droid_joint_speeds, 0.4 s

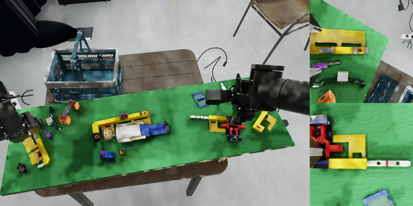R joints -90 -39 124 -77 -43 40 44, 509 -318 171, 0 0 -100, 97 -25 0, 0. L joints -51 48 -48 -69 122 49 66, 562 380 220, 31 14 -94, 42 -91 0, 58. Camera 143 37 937, 54 -9 -84, -17 -99 0

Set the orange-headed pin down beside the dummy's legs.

[-0.13, -0.08, 0.03, -0.13, 0.01, 0.05, 0.06, 1.00, 0.00, 0.00, 0.00, 0.00, 0.00, 0.00, 0.00, 0.45]
